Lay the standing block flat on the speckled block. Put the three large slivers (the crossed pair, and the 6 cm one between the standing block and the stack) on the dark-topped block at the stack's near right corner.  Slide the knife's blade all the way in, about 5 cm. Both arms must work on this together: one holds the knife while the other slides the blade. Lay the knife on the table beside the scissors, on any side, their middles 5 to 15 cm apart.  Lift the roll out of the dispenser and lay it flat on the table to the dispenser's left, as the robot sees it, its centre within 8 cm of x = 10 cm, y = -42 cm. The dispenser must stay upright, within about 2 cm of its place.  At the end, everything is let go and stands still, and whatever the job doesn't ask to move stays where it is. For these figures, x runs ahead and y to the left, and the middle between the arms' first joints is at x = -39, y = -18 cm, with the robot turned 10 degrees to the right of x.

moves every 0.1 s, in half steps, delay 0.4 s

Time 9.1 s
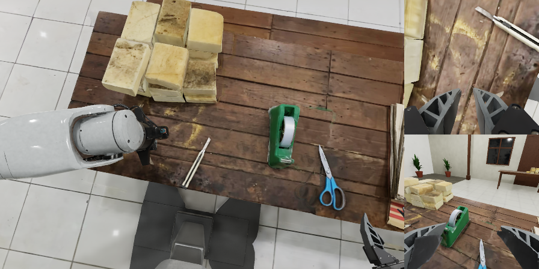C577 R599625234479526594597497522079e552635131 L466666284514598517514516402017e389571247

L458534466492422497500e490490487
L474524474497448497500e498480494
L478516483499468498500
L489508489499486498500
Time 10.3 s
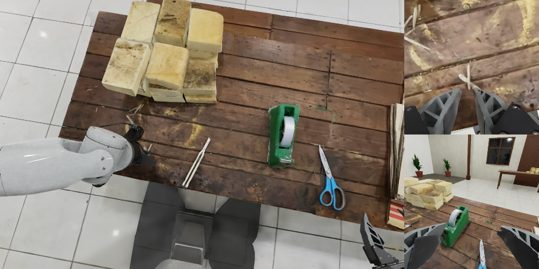C577 R599625234479526594597497522079e552635131 L455677274508598517591500459017e384575241

hold
hold
L502512506
L505524511499500503500
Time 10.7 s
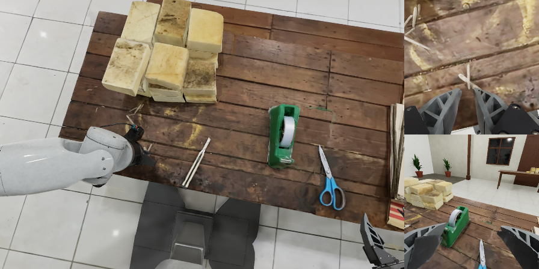C577 R599625234479526594597497522079e552635131 L455677274508598517591500459017e384575242

L505540517e536492539
L508548520e544490544
L501538517
L498526512
L498514505
L498506501e509492507
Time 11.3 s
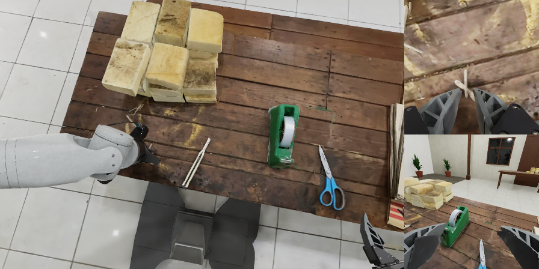C577 R599625234479526594597497522079e552635131 L457681276508598516591499459017e388575246

Le509490505
hold
hold
hold
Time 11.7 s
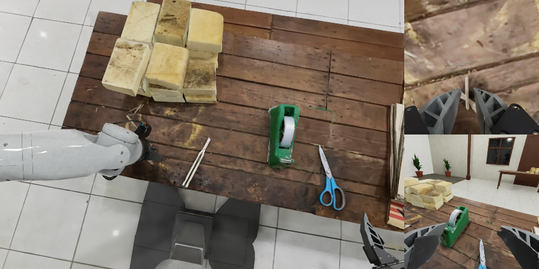C577 R599625234479526594597497522079e552635131 L457687278507598516591500459017e392574250

L499502503
L499506503498500501495
L499508503498500501495
L500506500500500500495
L500504500500500500495
L499502498500500500495
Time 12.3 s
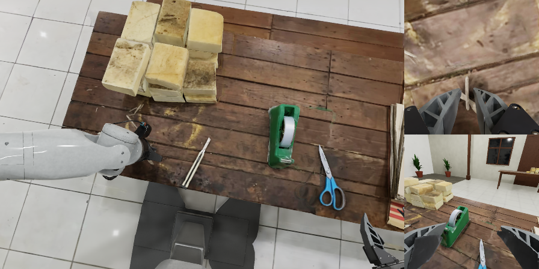C577 R599625234479526594597497522079e552635131 L457687278507599516591500459016e393573251

L497502499501500502495
L497502499501500502495
hold
hold
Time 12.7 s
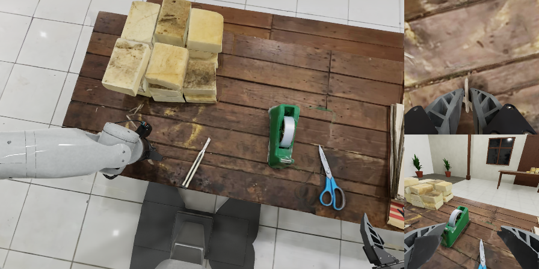C577 R599625234479526594597497522079e552635131 L457688279507599516591500459007e394573252

hold
L497502499500500500508
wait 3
L500500500
hold
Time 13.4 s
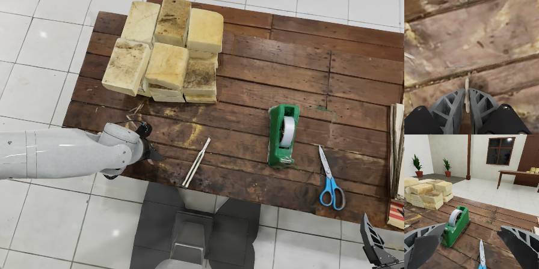C577 R599625234479526594597497522079e552635131 L457688279507598516591501459004e394573252

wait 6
L499488498
L498476496
L505450502
L514428507
L544420538506498498500e522454506
L569422562506496498500e551452529
L583430580507496497500
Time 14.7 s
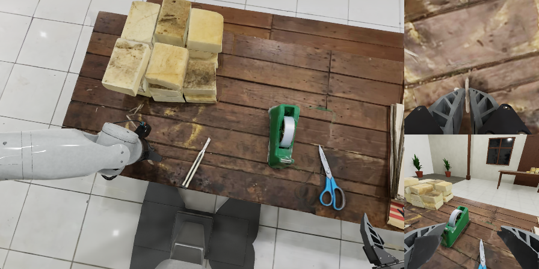C577 R599625234479526594597497522079e552635131 L457685278506599515591501459004e393572251

L587438585507496497500
L587444585506496498500
L586446583504496498500
L579452591504494500500
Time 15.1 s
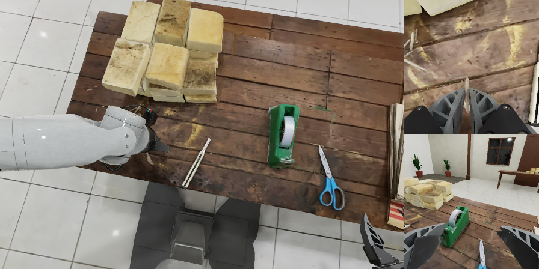C577 R599625234479526594597497522079e552635131 L466671284506599515592500462004e399564253

L576458600506494498500
L559472612504496498500
L546482617
L533498616e572542522
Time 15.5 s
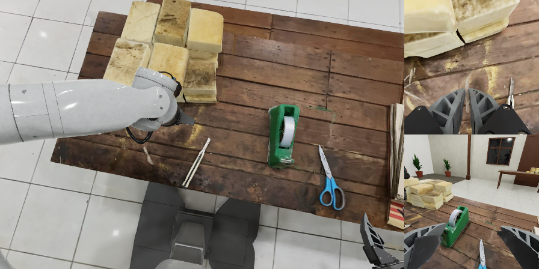C577 R599625234479526594597497522079e552635131 L483660300506598517594500465004e415560261

L526510610
L515526572
L508532540
L504528516
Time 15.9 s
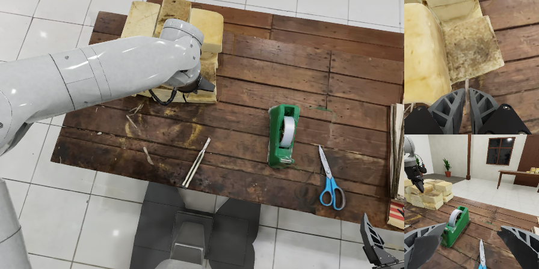C577 R599625234479526594597497522079e552635131 L493656319506598518594501466004e430562265

L504520505e514498498
L501508502502500499514e508488499
L495500504503500501508
L499496503
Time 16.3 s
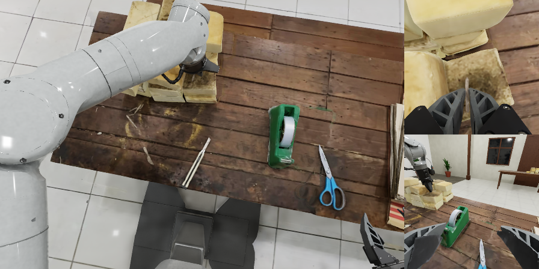C577 R599625234479526594597497522079e552635131 L497661335506598519594501467004e441571268

L499496503
L499496503
L499496503
hold
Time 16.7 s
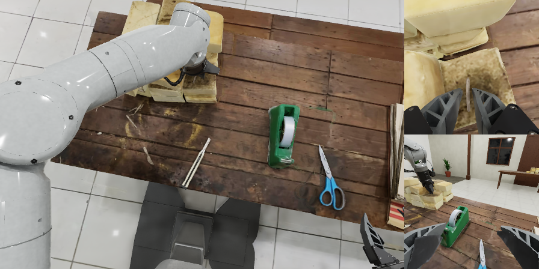C577 R599625234479526594597497522079e552635131 L497663335506598519594501467013e443571268

hold
hold
hold
hold
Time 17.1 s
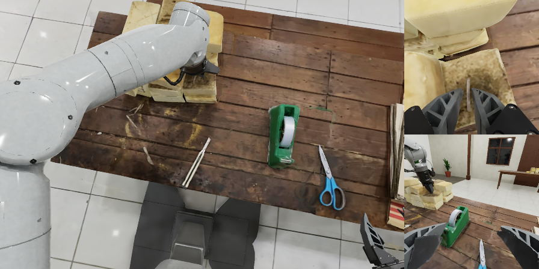C577 R599625234479526594597497522079e552635131 L497663335506598519594501467012e443571268

L500486500
L500470500
L493458468
L488454436
L478472399502496499506
L468492377503494501506
L443518383506476504500
L426532405514456503500
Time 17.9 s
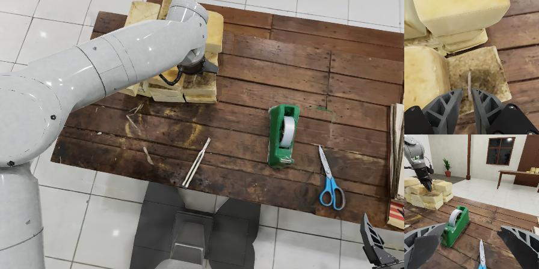C577 R599625234479526594597497522079e552635131 L496657331506598520595501468012e438566267

L416542433514448503500e426534489
L417546450512448504500e436552496
L426548462513448501500
L425548466514448503500
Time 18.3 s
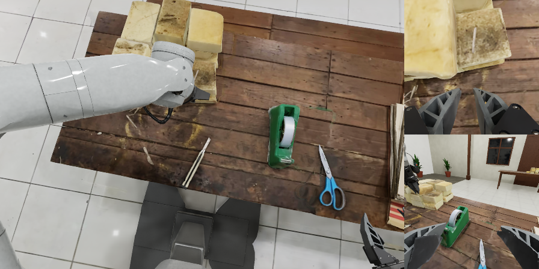C577 R599625234479526594597497522079e552635131 L487656311502596527599502483017e423558262

L417550467515446505500
L413552467513446505500e473546498
L417550467510456504500e470546495
L426548468509460501500
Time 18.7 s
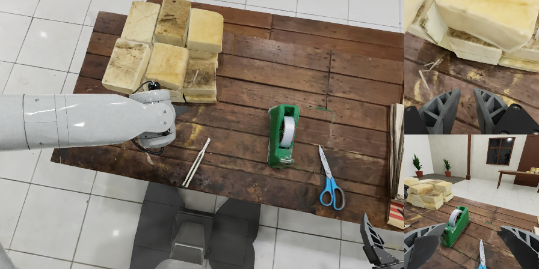C577 R599625234479526594597497522079e552635131 L470664303488592537597503523017e412564261

L444534474505474502500
L460526482503484501500
L482512492502492499500
L493506494
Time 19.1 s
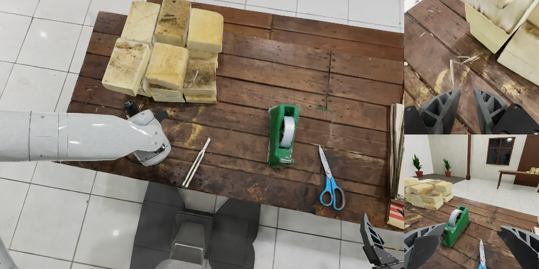C577 R599625234479526594597497522079e552635131 L453674298472588540582501557017e407571260

hold
hold
hold
L492512508
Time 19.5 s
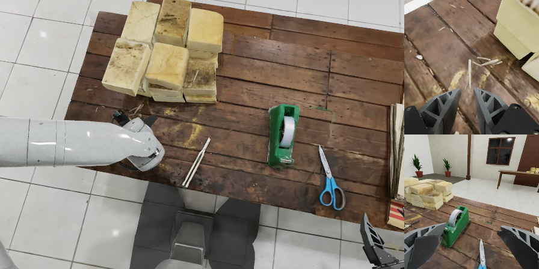C577 R599625234479526594597497522079e552635131 L446678295468587538576499565017e404574259

L487524516498502501500
L478538524
L473544529
L476536521
L484522513
L494510507e509498505
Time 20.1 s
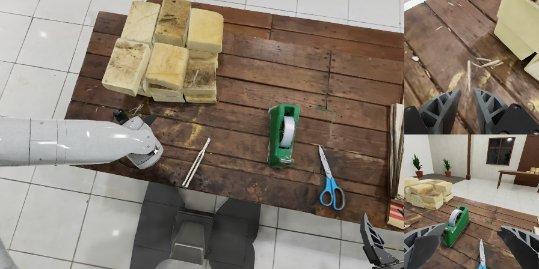C577 R599625234479526594597497522079e552635131 L445681298468587538577500564017e404576259

L496504502e509496505
hold
hold
hold
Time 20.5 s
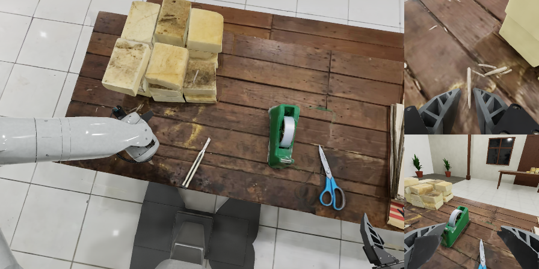C577 R599625234479526594597497522079e552635131 L441687301468587538577500564017e404579259

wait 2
L501502502
L499506503501500502495
L499508503501500502495
L498506501500500500495
L498504501500500500495
L497504499498500501495
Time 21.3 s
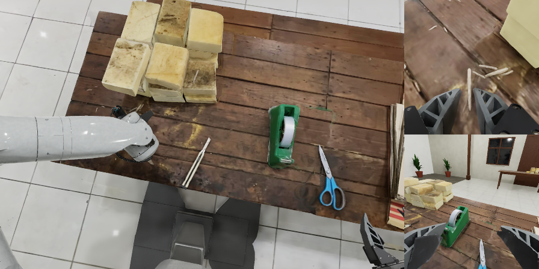C577 R599625234479526594597497522079e552635131 L441687302468587538577500564016e405578260

L497504497498500501495
L498504494498500501495
L498504494
L498504494
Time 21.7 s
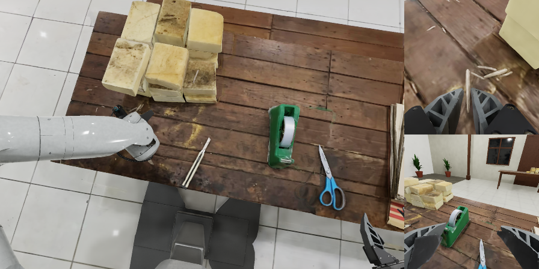C577 R599625234479526594597497522079e552635131 L441687302468586539577500564008e405578260

L498504494
L498504494498500501508
L498504494
L498504494
L498504494
L498504494
L500500500
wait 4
